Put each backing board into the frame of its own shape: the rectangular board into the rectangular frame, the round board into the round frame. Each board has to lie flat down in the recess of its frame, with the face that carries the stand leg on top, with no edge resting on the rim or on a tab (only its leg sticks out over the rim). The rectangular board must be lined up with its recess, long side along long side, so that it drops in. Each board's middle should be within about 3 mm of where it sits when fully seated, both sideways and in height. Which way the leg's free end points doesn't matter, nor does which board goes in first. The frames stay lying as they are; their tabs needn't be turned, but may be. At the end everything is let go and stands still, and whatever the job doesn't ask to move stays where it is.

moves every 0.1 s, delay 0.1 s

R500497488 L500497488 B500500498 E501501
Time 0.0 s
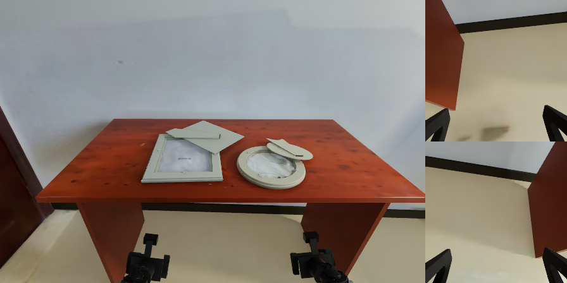C529 R584686369506558581599486503089e579660215 L446688367495560580599513496089e451660214 E500531

R500494478 L498495477
R500496476 L497497475
R501491472 L496493470
R501480468 L495483466
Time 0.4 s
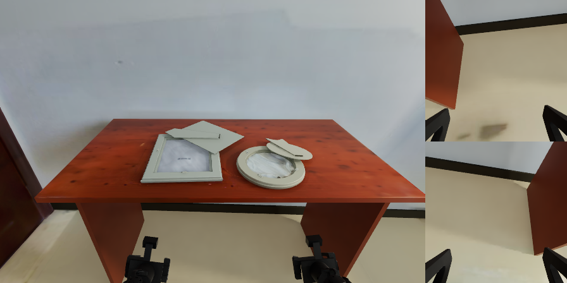C529 R584683362506559581599486503089e579660210 L447685360496561579599512496089e451659208 E500531

R501483478 L497484477
R501496490 L497497489
R501503497 L495506495
L496503497
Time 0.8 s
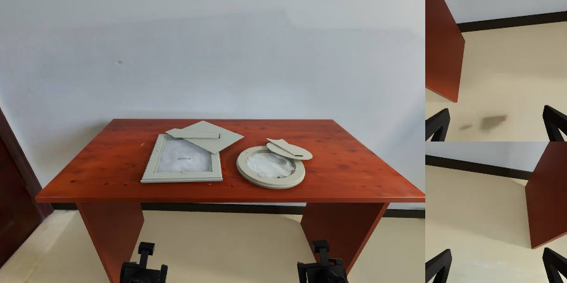C529 R584679356506558581599486503089e579659204 L447681354496560580599512496089e451659203 E500531

L496502498
L496502498
L496501499
L498501499
hold
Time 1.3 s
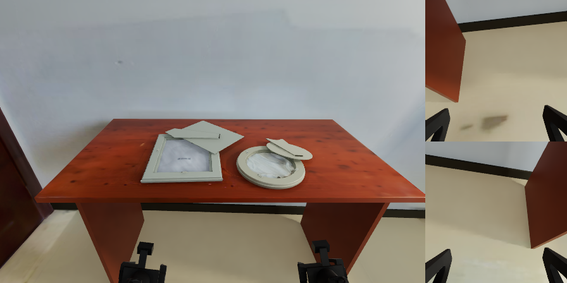C529 R584679356506558581599486503089e579658204 L446680354495560580599513496089e450658203 E500531

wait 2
R500493500e500493500 L500494499e500493500
R500486500e500486500 L500487500e500486500
R500480500e500480500 L500480500e500480500
R500478500e500478500 L500477500e500478500
R500477500e500477500 L500476500e500477500
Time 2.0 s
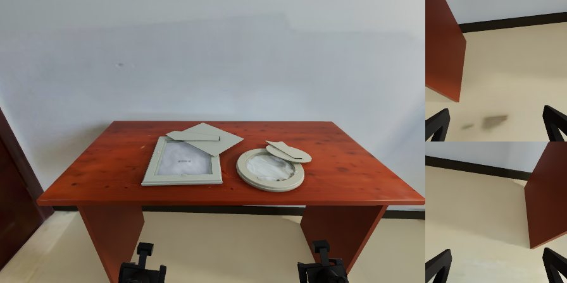C530 R586673351506558581599486502089e580653199 L448675349496560580599513496089e451653198 E500531

R500477500e500477500 L499477500e500477500
R500477500e500477500 L500477500e500477500
R500477500e500477500 L500477500e500477500
R500477500e500477500 L500477500e500477500
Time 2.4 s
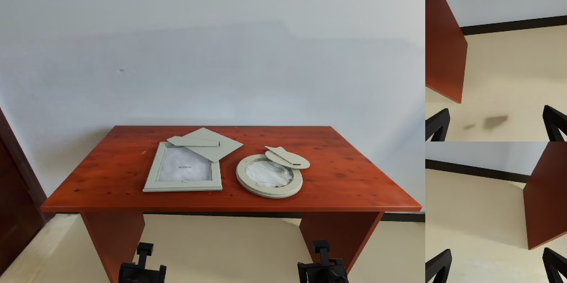C530 R589674358506558581599486502089e583655206 L450677356496560580599513496089e454655205 E500531

R500477500e500477500 L500477500e500477500
R500476500e500477501 L500477500e500477500
R500477500e500477500 L500476501e500477500
R500477500e500477500 L500476500e500477500
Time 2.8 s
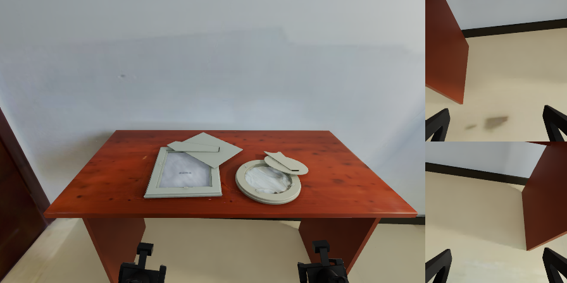C530 R585672353508558581599486501089e578652202 L447674354497560580599513494089e448652202 E500531

R500477500e500477500 L500476500e500477500
R500477500e500477500 L500477501e500477500
R500477500e500477500 L500477500e500477500
R500477500e500477500 L500477500e500477500
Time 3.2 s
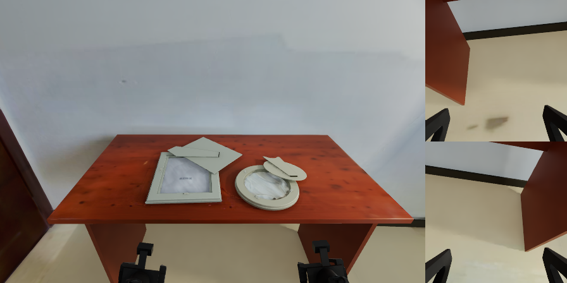C530 R585678353507558581599486502089e579658201 L447680352496560580599513495089e450658200 E500531

R500477500e500477500 L500477501e500477500
R500477500e500477500 L500477501e500477500
R500477500e500477500 L500476500e500477500
R500477500e500477500 L500476500e500477500
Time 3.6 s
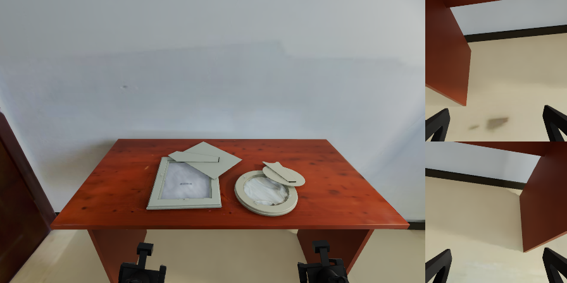C529 R586673359506558581599486502089e580653207 L447675357496560580599513496089e451653206 E500531

R500477500e500477500 L500476501e500477500
R500477500e500477500 L500476501e500477501
R500477500e500477500 L500476501e500477500
R500477500e500477500 L500476500e500477500
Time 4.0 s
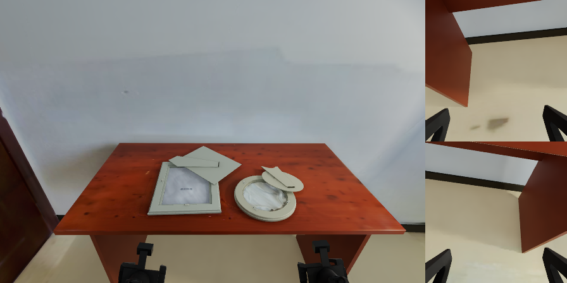C529 R585674355507558581599486502089e580654203 L447676353496560580599513496089e450654202 E500531

R500477500e500477500 L500476501e500477500
R500477500e500477500 L500477500e500477500
R499477500e500477500 L500477500e500477500
R500477500e500477500 L500476501e500477501
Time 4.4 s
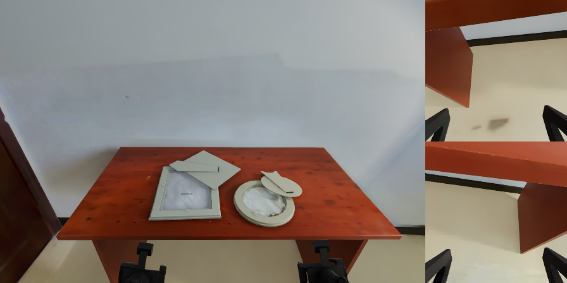C530 R587673351507558581599486502089e581654199 L449676350496560580599513495089e452654198 E500531

R500477500e500477500 L500476501e500477500
R500477500e500477500 L500476500e500477500
R499477500e500477500 L500476500e500477500
R500477500e500477500 L500477501e500477500
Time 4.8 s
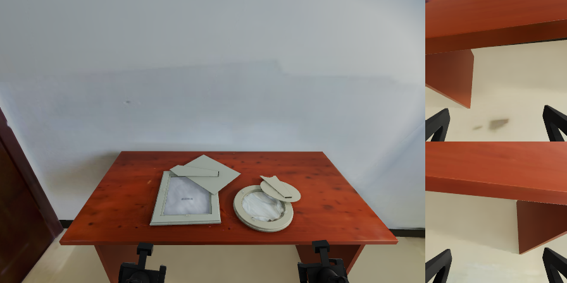C530 R583673354507558581599486502089e577653202 L444675352496560580599513495089e447653201 E500531

R500477500e500477500 L500477500e500477500
R500477500e500477500 L500476500e500477500
R500477500e500477500 L500476501e500477500
R500477500e500477500 L500477501e500477500
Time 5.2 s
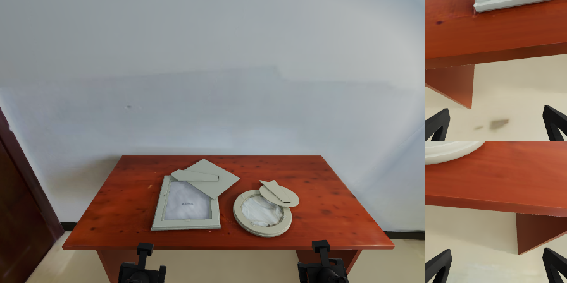C529 R588671356506558581599486503089e584652204 L450674354495560580599513496089e454652202 E500531

R500477500e500477500 L500477501e500477500
R499477500e500477500 L500476500e500477500
R499477500e500477500 L500476500e500477500
R500477500e500477500 L500476501e500477500
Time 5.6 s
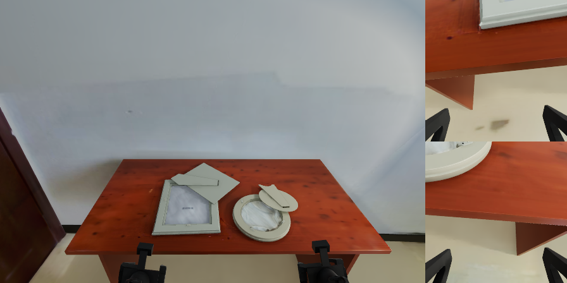C530 R586675354506558581599486502089e581655202 L448677352496560580599513496089e451655201 E500531

R500477500e500477500 L500477500e500477500
R500477500e500477500 L500476501e500477500
R500477500e500477500 L500476500e500477500
R500477500e500477500 L500476501e500477500
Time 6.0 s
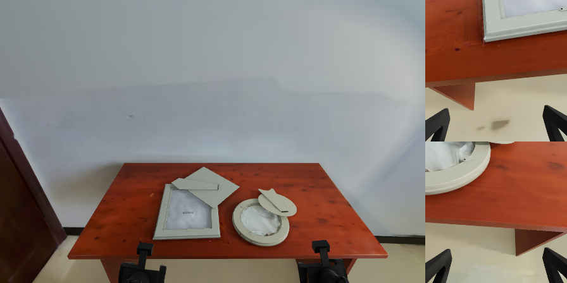C530 R585674353507558581599486502089e579654201 L447676352496560580599513495089e450654200 E500531

R500477500e500477500 L500477501e500477500
R500477500e500477500 L500477500e500477500
R500477500e500477500 L500476500e500477500
R500477500e500477500 L500476501e500477500
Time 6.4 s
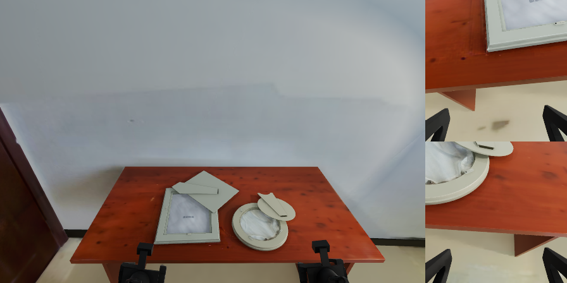C530 R586675354506558581599486503089e581656201 L448678351495560580599513496089e452656200 E500531

R500477500e500477500 L500477500e500477500
R500477500e500477500 L500476501e500477500
R500477500e500477500 L500476501e500477501
R500477500e500477500 L500476500e500477500
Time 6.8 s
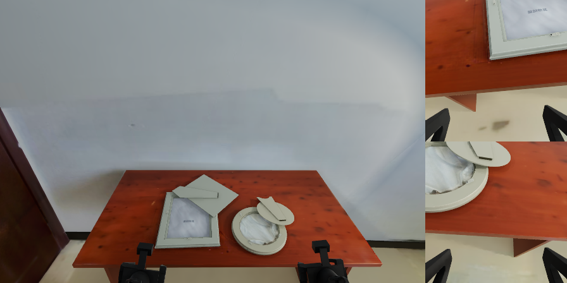C530 R584676353507558581599486502089e578656201 L446678352496560580599513495089e448656201 E500531

R500477500e500477500 L500476500e500477500
R500477500e500477500 L500477501e500477500
R500477500e500477500 L500477500e500477500
R500477500e500477500 L500476501e500477500
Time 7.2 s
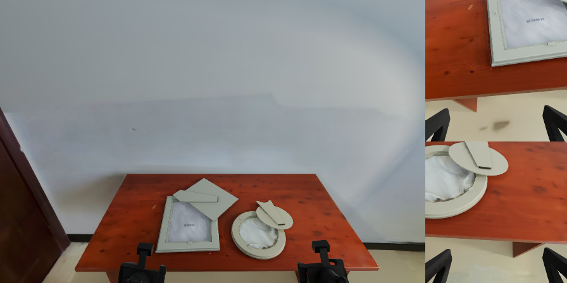C530 R585672353506558581599486503089e580653201 L447675351495560580599513496089e451653199 E500531

R500483500e500483500 L500482501e500483500
R500490500e500490500 L500490500e500490500
R500496500e500495500 L500495500e500495500
R500497500e500497500 L500497500e500497500
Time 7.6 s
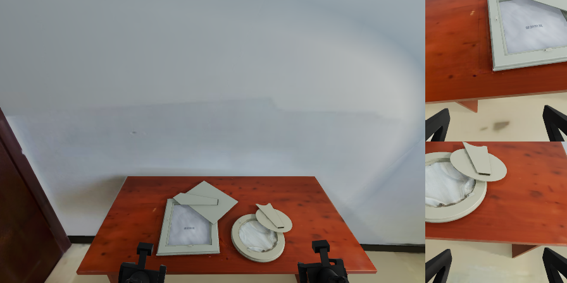C529 R587675353507558581599486501089e579656201 L448677353497560580599513495089e450655201 E498533

R500498500e500497500 L500498500e500497500
Re500497500 L500498500e500497500
R500498500 L500498500
R500498500 L500498501
R500498500 L500498500
R500498500 L500498500
R500498500 L500498500
R500498500 L500498500
R500498500 L500498500
R500498500
R500498500 L500498500
R500498500 L500498500
R500498500 L500498500
R500498500 L500498500
R500498500 L500498500
R500498500 L500498500
R500498500 L500498500
R500498500 L500498500
R500498500 L500498500
R500498500 L500498500
R500498500
R500498500 L500498500
R500498500
R500498500
R500498500 L500498500
R500498500 L500498501
R500498500
R500498500 L500498500 E351660
R500498500 L500498500 E351660
E386613
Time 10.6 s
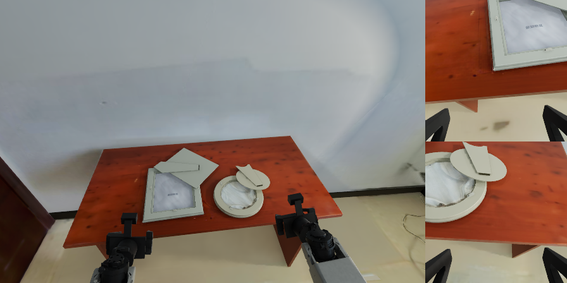C539 R566673358497558581598486514089e579654206 L429676340486560579599513508089e450654190 E488546

R500498500 L500498500 E459540
R500498500 L500498500 E497505
hold
L500498500
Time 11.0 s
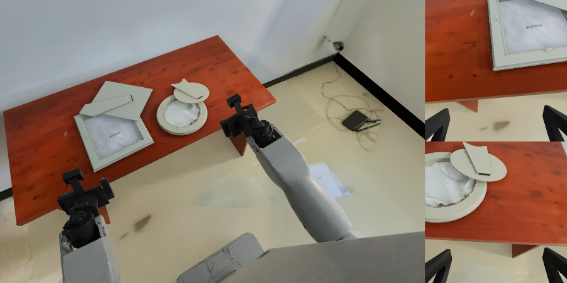C562 R517670370467558574586486549089e584651235 L396673303458560568589513544089e471651171 E470563

R500498500 B504502504
R499498500 L500498500 B509504509
L500498500 B513506513
B517508514
B518509515
L500498500 B518509515
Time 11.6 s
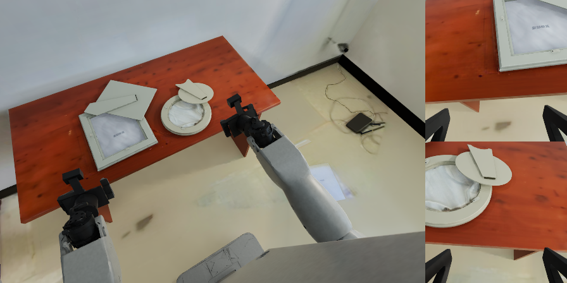C562 R516666370465558573585486551089e587647235 L397669299457560567588513546089e475647170 E470563

L500498500 B518509515
B518509515
L500498500 B518509514
B519510515
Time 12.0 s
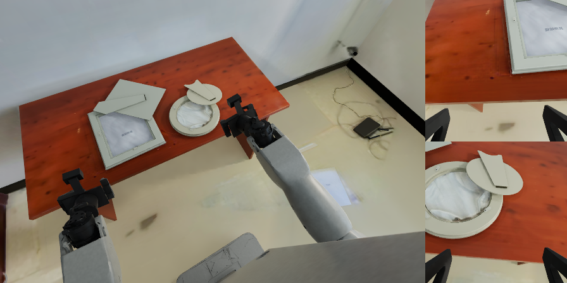C561 R513673370466558574585486550089e583654235 L393675301457560567588513545089e471654171 E470563

B519510515
B519510515
R500498500 B519509515
R500498500 B518509515
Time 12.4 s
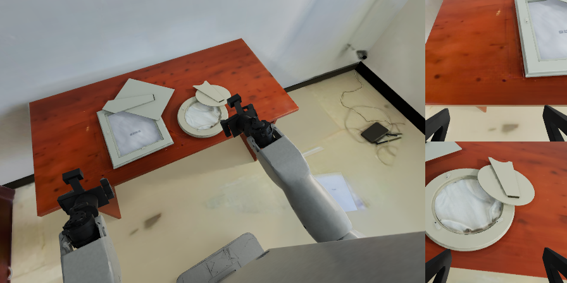C562 R518667370466558574585486551089e588648235 L398669300457560567588513545089e476648170 E470563

L500498500 B518509515
L500498500 B518509515
B518509514
R501498500 B518509514
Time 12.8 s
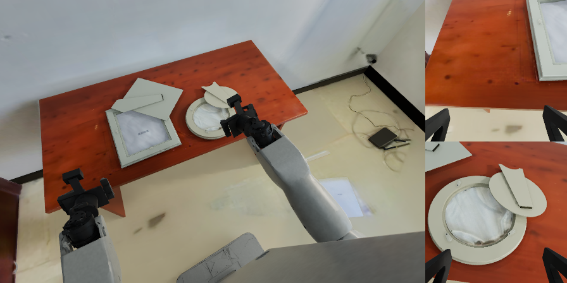C561 R517667373465558573584486552089e589648239 L399670302456560567588513546089e478648173 E470563

L500498500 B519509515
L500498500 B519509515
R500498500 B519509515
R500498500 B519509515
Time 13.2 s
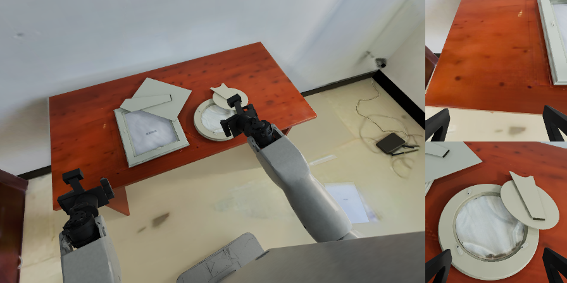C562 R517668372465558573585486551089e589649238 L398670302456560567588513546089e477649172 E470563

R500498500 B518509515
R500498500 B518509515
R500498500 B518509515
R500498500 L500498500 B518509514
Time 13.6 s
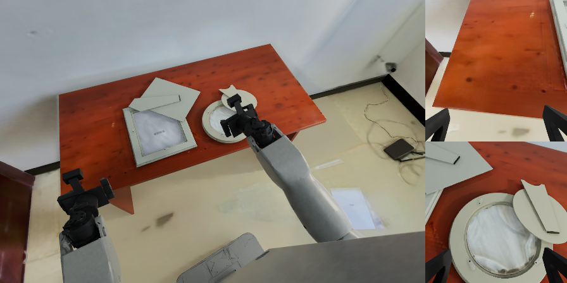C562 R516668370465558573585486551089e587649235 L397670299456560567588513546089e475649169 E470563

R500498500 B519509514
R500498500 B519509515
R500498500 B519509515
R499498500 B519509515
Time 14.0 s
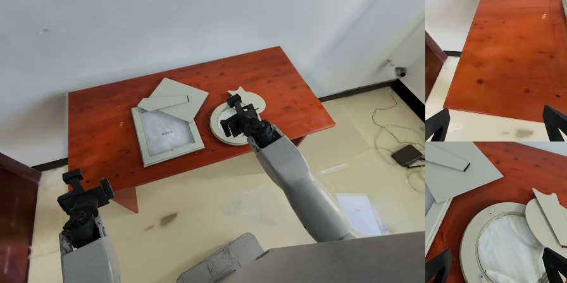C562 R514666368466558574585486551089e585647233 L395669298457560567588513545089e473647168 E470563

R500498500 L500498500 B518509515
R500498500 L500498500 B518509515
R500498500 L500498500 B518509515
R500498500 L500498500 B519509515
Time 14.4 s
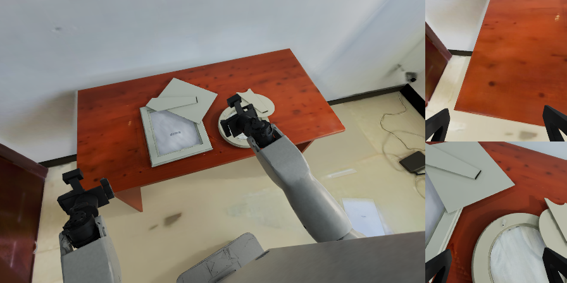C561 R517667371466558573585486551089e587647237 L397669301457560567588513545089e475647172 E470563

R500498500 B519509514
R500498500 B519509515
R500498501 L500498500 B519509514
R500498500 L500498500 B519509515
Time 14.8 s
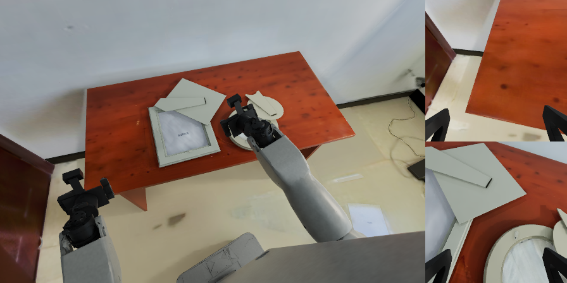C561 R516668370466558574585486551089e586649235 L397670300457560567588513545089e474649170 E470563

L500498500 B519509515
L500498500 B518509515
R500498500 L500498500 B518509515
R500498500 L500498500 B518509515
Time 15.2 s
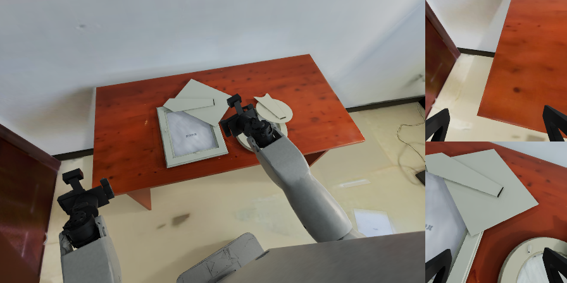C562 R516672368465558573585486551089e587652233 L397674297457560567588513546089e475652168 E470563

R500498500 L500498500 B519509515
R500498500 L500498500 B519509515
R500498500 B519509515
R500498500 L500498500 B519509515
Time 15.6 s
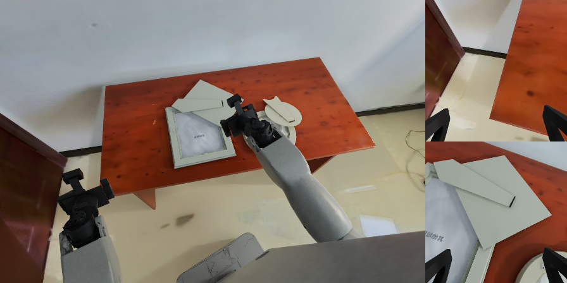C561 R515668371464558573584486552089e587648237 L396670299456560566588513547089e476648170 E470563

R500498500 B519509515
R500498500 B519509515
R500498500 B519509515
R500498500 L500498500 B518509514
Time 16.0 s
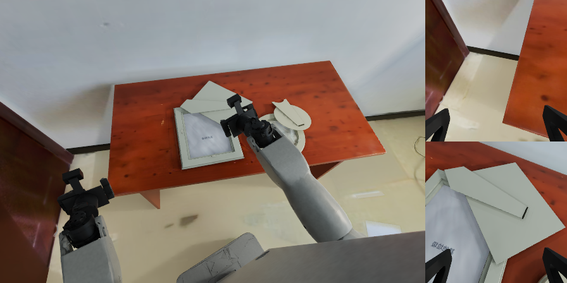C561 R518672369464558573584486552089e590652235 L399674297456560566588513547089e479652169 E470563

R500498500 L500498501 B518509514
R500498500 L500498500 B518509515
R500498500 B519508515
R500498500 B519508515
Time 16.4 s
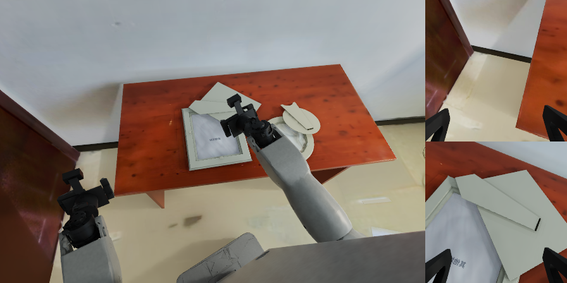C562 R518670371464558573584486552089e591650238 L400672299456560566587513547089e480650170 E470563

R500498500 B519508515
R500498500 B519509515
R500498500 B519509514
R500498500 L500498501 B519509515
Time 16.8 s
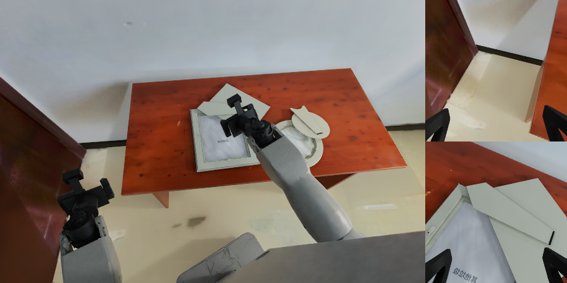C561 R516665371466558574585486550089e585645236 L396667302458560567589513545089e473645171 E470563

R500498500 B519509514
R500498500 L500498500 B519509515
R500498500 L500498500 B518508515
B518508515
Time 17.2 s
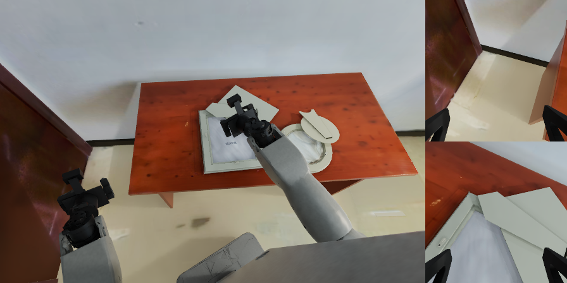C562 R517670371467558574586486549089e585650235 L397672303458560568589513544089e472650172 E470563

L500498500 B518508515
R500498500 B519509515
B514507510
B510504506
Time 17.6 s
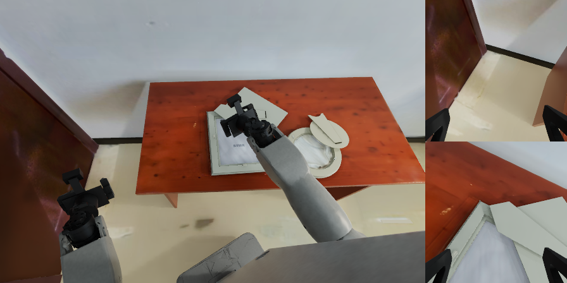C561 R519672370466558574585486551089e590653235 L400675300457560567588513545089e478653170 E470563

R500498500 B506502502
hold
R499498500
L500498500
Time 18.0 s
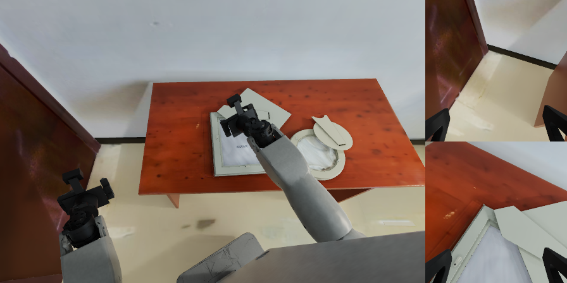C562 R519666369466558574585486550089e590646235 L399668301458560568589513544089e475646170 E470563

hold
R505502504498496499500
R509505508497492497500
R516508515496487495500
R521510520495485494500
R522511521494483493500
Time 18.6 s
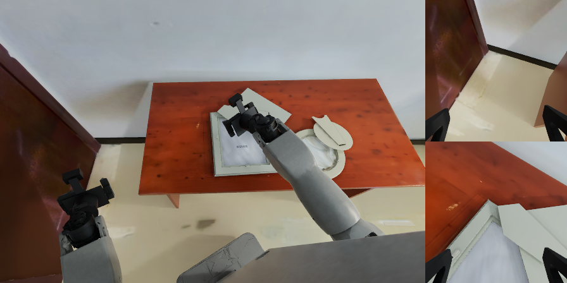C562 R522670372457564564576487564089e599644243 L399668301458560568589513544089e475646170 E470563

R524512523494482492500e549476554 L500498500
R523513522493481493500e547472556 L500498500
R525513524493480493500e544468558 L500498500
R528513526493479492500e540464560 L500498500
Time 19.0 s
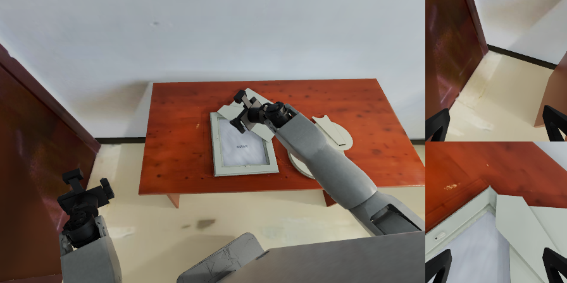C562 R527675377449572547559489580089e613637260 L399668300458560568589513544089e475646170 E470563

R530512528493479492500e535462561
R531512529493479492500e528461560
R531510530494479492500e519462557
R530507530495482492500e511467550 L500498500
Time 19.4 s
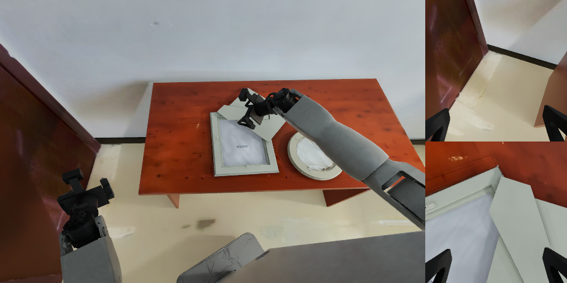C562 R534682382445580524534496594089e622627277 L399668300458560568589513544089e475646170 E470563

R525502529497487494500 L500498500
R517500522498491496500
R507499511499495498500
R505501507499495498500 L500498500
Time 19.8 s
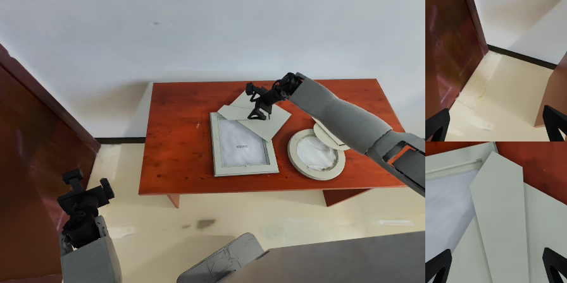C562 R542683390447584513520497598089e624619290 L399668300458560568589513544089e475646170 E470563

R506504505498494498500
R508503508498495498500
R508497511499496498500 L500498500
R508497511500496498500 L500498500
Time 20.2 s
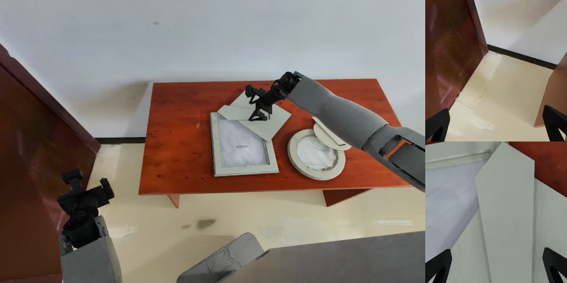C562 R544686391448585505511501599089e622618294 L399668300458560568589513544089e475646170 E470563

R507499509500496498500
R506502506499496498500 L500498500
R504500504 L500498500
R502497504
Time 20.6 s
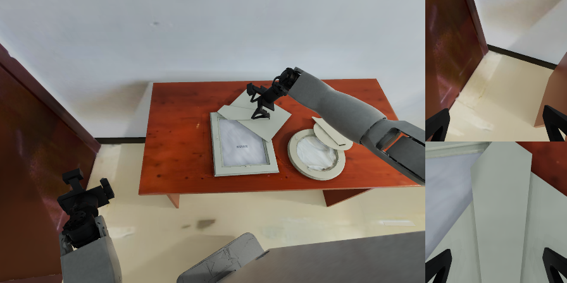C562 R545687392450586502507502600089e621616297 L399668300458560568589513544089e475646170 E470563

R501497502 L500498500
R501497501
R501498501
R501498501
R501497501
R501498501
hold
R499498500
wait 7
R500498500
hold
hold
R500498500
hold
L500498500
L500498500
hold
R501501500
R501504500
R501505501
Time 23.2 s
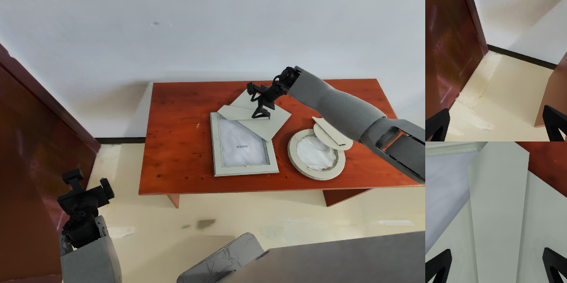C562 R546688393450587502507501600089e620616297 L399668300458560568589513544089e475646170 E470563

R499505500
R498506499 L500498501
R498505499
R499506500 L499498500
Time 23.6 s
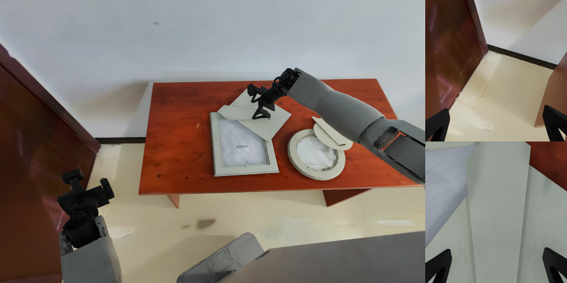C562 R546690393450587502507502600089e620617297 L399668300458560568589513544089e475646170 E470563

R499506500 L500498500
R498505500 L500498500
R498505500 L500498500
R499505500500501500500
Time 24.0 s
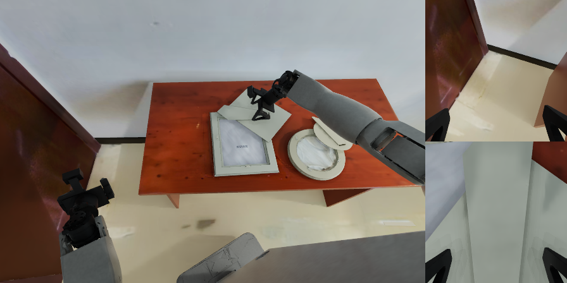C562 R546693393450587502507502600089e619617297 L399668300458560568589513544089e475646170 E470563

R499505500
R499506499 L500498500
R499507499
R498506499
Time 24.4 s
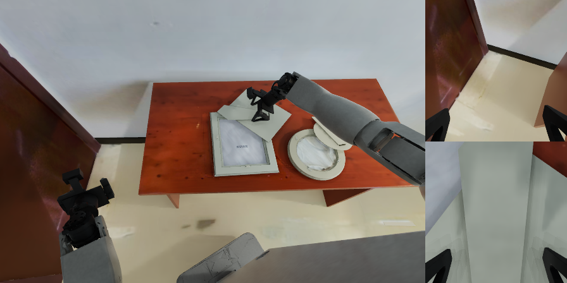C562 R547695393450587502508502600089e617618297 L399668300458560568589513544089e475646170 E470563

R498504500 L500498500
R498503500
R499503500
R498503500 L500498500
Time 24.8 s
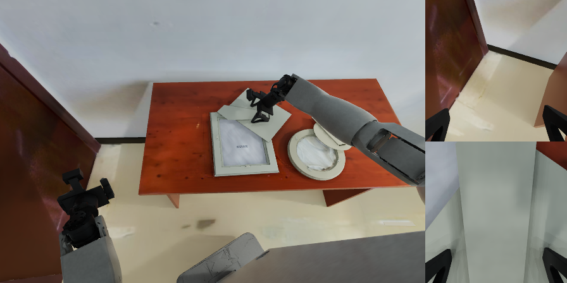C562 R546697393450587502508502600089e616619297 L399668300458560568589513544089e475646170 E470563

R498504499
R499503499500500500460
R499503498500500499460 L500498500
R500502499500500499460
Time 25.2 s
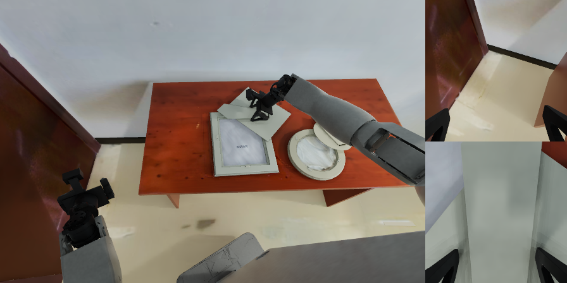C562 R546697394450586503508501600058e616619297 L399668300458560568589513544089e475646170 E470563

R500502498500500500460 L500498500
R500502498500500500460
R500502498500500500460
R500502498
